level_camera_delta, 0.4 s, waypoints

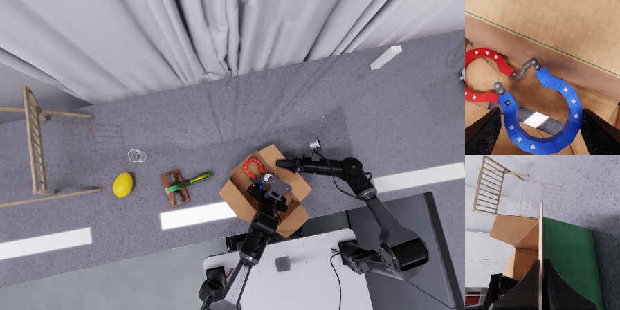R 165 752 32, -96 26 10, 28 93 25, 3. L 131 794 -64, 20 91 35, 87 0 -49, 76. Camera 867, 0 100 8, 100 0 0

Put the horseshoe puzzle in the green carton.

R497506494497496501497 L512540485493503503490
